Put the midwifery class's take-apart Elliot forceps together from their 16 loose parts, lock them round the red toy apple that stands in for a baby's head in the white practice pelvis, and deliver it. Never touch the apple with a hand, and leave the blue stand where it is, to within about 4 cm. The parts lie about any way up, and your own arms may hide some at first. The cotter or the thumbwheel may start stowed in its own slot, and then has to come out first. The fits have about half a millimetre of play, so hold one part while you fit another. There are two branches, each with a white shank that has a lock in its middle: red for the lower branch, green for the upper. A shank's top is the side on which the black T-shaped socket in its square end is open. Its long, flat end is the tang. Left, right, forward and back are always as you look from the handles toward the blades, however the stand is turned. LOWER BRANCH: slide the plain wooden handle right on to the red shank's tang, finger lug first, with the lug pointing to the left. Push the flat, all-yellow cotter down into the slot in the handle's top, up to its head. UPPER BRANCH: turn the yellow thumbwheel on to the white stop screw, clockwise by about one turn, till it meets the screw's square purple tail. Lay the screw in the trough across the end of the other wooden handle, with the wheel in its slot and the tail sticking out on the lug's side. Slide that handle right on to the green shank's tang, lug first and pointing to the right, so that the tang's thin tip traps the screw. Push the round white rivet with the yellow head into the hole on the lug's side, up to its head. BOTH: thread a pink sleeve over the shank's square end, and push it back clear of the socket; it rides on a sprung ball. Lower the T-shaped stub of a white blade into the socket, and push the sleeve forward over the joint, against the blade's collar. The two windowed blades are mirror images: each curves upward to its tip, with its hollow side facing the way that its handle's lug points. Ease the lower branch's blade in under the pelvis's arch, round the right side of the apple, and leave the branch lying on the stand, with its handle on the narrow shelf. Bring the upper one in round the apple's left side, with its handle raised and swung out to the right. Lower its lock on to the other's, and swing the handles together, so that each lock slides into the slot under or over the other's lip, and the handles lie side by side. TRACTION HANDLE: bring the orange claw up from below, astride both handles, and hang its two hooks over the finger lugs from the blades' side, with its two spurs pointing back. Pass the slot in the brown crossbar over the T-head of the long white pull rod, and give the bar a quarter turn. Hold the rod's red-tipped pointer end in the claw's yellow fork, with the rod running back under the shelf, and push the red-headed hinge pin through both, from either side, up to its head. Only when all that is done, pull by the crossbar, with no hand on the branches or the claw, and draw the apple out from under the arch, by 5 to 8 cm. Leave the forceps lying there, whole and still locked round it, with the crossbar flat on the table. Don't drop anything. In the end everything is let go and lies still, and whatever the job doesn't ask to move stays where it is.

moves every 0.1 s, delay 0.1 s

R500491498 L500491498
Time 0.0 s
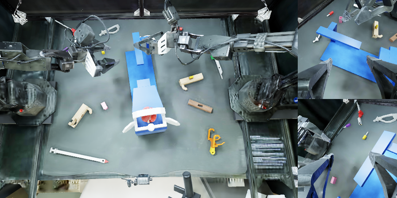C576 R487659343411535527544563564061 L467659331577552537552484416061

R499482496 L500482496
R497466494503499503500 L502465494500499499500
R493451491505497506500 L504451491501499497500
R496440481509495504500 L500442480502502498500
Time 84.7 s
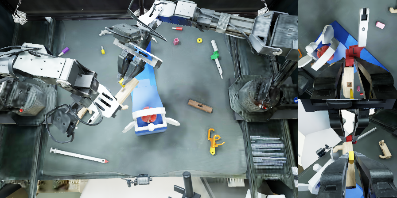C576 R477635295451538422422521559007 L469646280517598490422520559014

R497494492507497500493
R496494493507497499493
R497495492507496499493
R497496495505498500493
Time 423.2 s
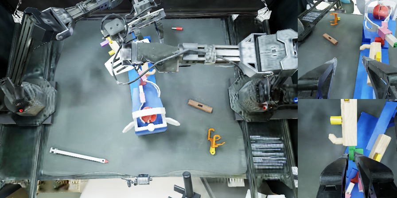C576 R477658323476591535583501556008 L505662337540536416409508460044

R501498500
R500497499
R500497500
R500497500
R499497499
R500497499
R500497499
R500497500
R500497500 L499501503
R500498500 L500501505
R500498500 L500501505
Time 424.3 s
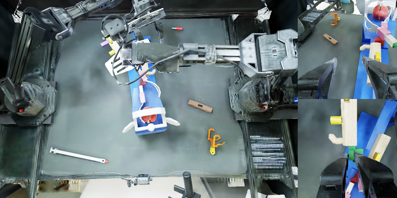C576 R477658323476591535583501556008 L504662337540536416409509460044

R499497499 L500502502
L501503499
L501503497
L501503497
L501503497
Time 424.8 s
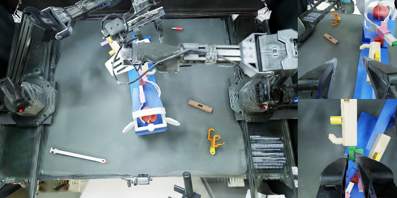C576 R477658323476591535583501556008 L504661338540536416409509460044

L501501497
R499499499 L501502497
L501502497
L501501497
L501501497
L501501497
L501501497
R499499499 L501501497
L500501498
L500500497
L500501498
hold
L501501498
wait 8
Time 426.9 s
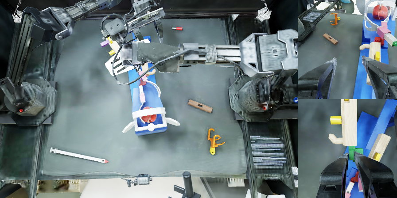C576 R477658323475590535583501556008 L504662337540536416409509460044

L500500502
L500501503
L500501503
L500503503
L500504501
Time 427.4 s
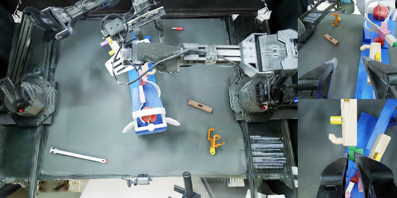C576 R477658323475590535583501556008 L505660338540536416409510460044

L499505499
L499504499
L499505499
L499504499
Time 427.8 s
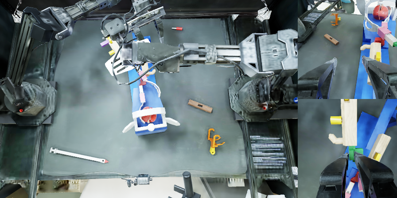C576 R477658323475590535583501556008 L505661338540536416409510460044

L499503499
L499503499
L499504499
L499504499
L499504499
L500502499
hold
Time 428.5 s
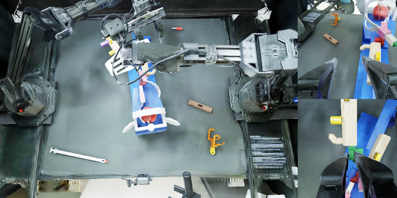C576 R477658323475590535583501556008 L504661337540536416409509460044

hold
L499501503
L499502505
L499501506
L500501505
L500502505
L500502505
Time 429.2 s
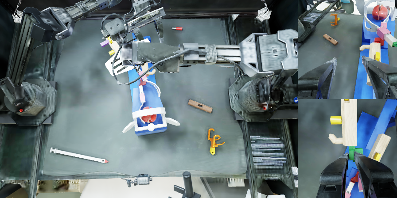C576 R477658323475590535583501556008 L504661337540536416408509461044

L500503505
L500502505
L500503505
L499503505
L500503505
L499502505
L500503505
L500503505
L500502504
L500503505
L500503505
L500503504
L499503505
L500502504
L499503505
R502500496500502499493 L500502502
R505501492500505499493 L500499500
R505501489500506500493
R505503488500506500493
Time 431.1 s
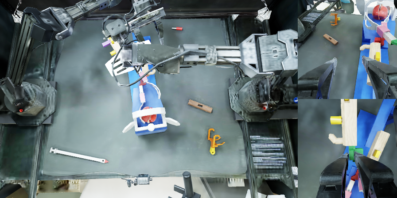C576 R478658321477591536586502551008 L504661337540536416409509460044

R505503492500503500493 L499498500
R504505497
R503505500
R502505501 L500498500
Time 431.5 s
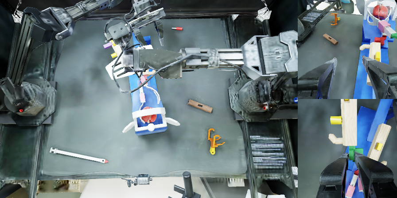C576 R479657319477590536587503549008 L504662337540536416409508460044

R503505501 L500497500
R502504502 L500498500
R502505501 L499497500
R502505502 L499498500
R502504501 L500497500
R502505501 L500497500
R502505502 L500497500
R502505500 L500497500
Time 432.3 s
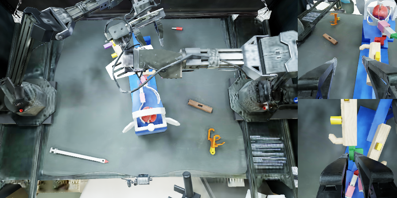C576 R479657319477590536587503549008 L504662337540536416409508460044

R501504500 L500497500
R501502500 L499497500
L500497500
L500497500
L500497500
L500497500
R502502497501502499493 L500497500
R504502495501504500493 L500497500
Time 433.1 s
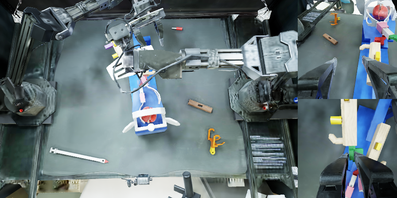C576 R480658320478590537588502548008 L504662337540536416409508460044

R505503491501505500493 L500497500
R505503490501505500493 L500497500
R505501490501504500493 L500497500
R506502491501504499493 L500497500
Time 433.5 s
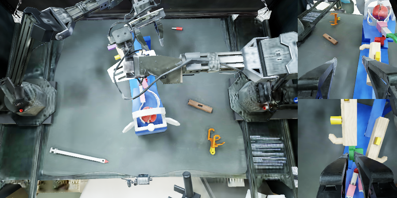C576 R481660317480590539591502542008 L504662337540536416409508460044

R506502491500504499493 L500497500
R506503491500505499493 L500497500
R506503492500505500493 L500497500
R506503491500505500493 L500497500
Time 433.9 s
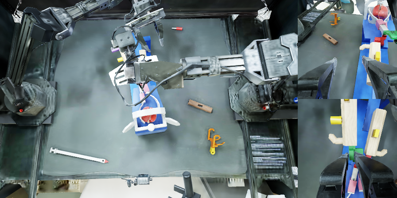C576 R483660314483590540593501536008 L504662337540536416409508460044

R506503491499505499493 L500497500
R506503491499505499493
R507505491498505499493
R507506491497505499493
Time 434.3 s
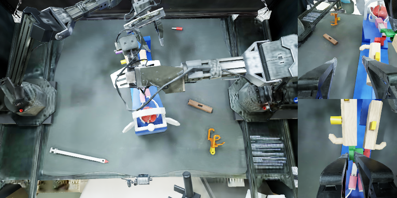C576 R485661312486591540596502529008 L504661337540536416409508460044

R505504494498503498493
R503502496
R501500497
R499501497
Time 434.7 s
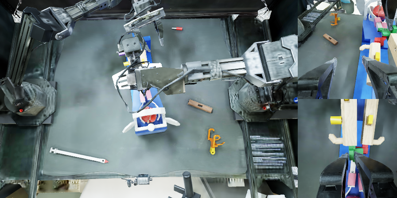C576 R487662311488591539596501527008 L504661337540536416409508460044

R499502497
R499500497
R499501497
R499501497
R499501498
R499501498
R498501497
R499501497
R499501497
R499501497
R499500497
R499500498
R498501497
R498500498
R497502499497500500493
R496503499495500501493
R495504500494500501493
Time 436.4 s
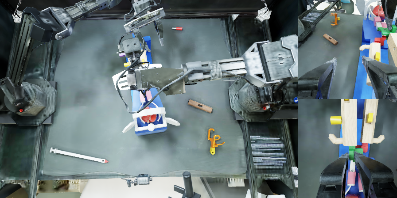C576 R487663309488592537596501527008 L504661337540536416409508460044

R495504504494500500493
R494504505494500500493
R494506505494500500493
R495507504496500499493
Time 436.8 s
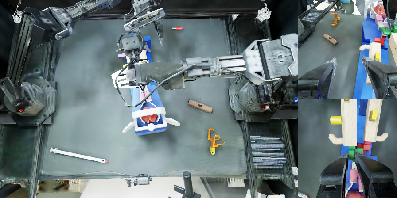C576 R486663310488595530596504527008 L504661337540536416409508460044

R497506503
R500508503
R502511502500499497493
R502510502500500497493
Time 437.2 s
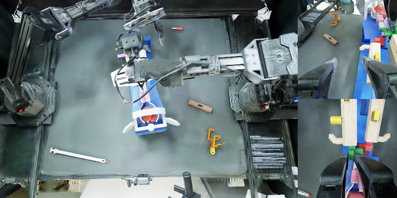C576 R485664310488595529596505527008 L504661337540536416409508460044

R502509503500500497493
R501509502
R501509503
R501508503
R501509502
R501507502
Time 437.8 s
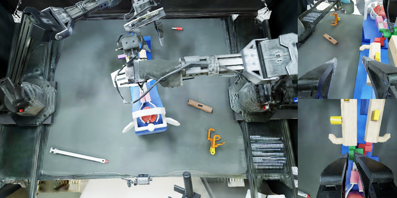C576 R485664310489595529596503527008 L504661337540536416409509460044

R501504502
R501504502
R501504502
R501504502
R501504502
R501503502
R501503502
R501504502
R501503502
R501503501
R500502501
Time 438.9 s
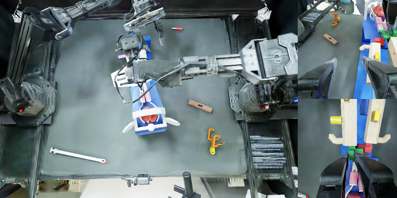C576 R486666310490595529596502527008 L504661337540536416409509460044

R500500500
hold
R500498499
R500498499
R500498499
R499498499
R499498499
R499498499
R499498499
R500494500
R500491501501500502493
R500491501
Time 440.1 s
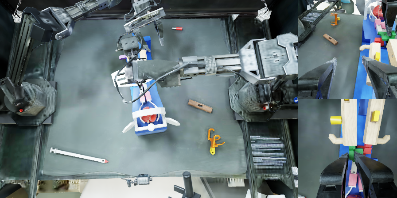C576 R486666311491595529596501527008 L504661337540536416409509460044

R499491501
R499495500
R499499499500500501493
R499502499499500500493
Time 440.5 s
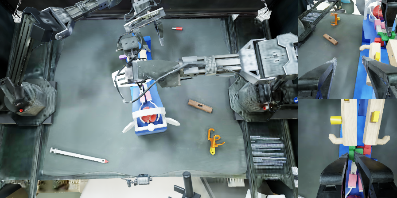C576 R486667311491595529596501527008 L504661337540536416409509460044

R499503499498500500493
R499506499497500500493
R499507500497500500493
R499507501497500500493
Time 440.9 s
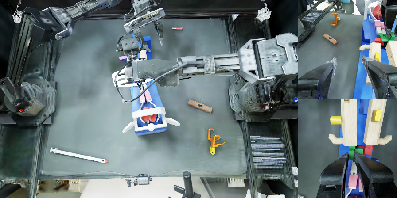C576 R486668311491596527596501527008 L504661337540536416409509460044

R499507501
R499505500
R500502500
R500502499
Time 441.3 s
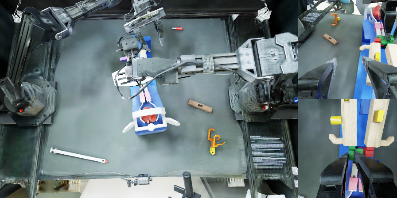C576 R486670311491596525596502527008 L504661337540536416409509460044

hold
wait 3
L492501498499504502484
L484502495498509503484
L478503494498512504491
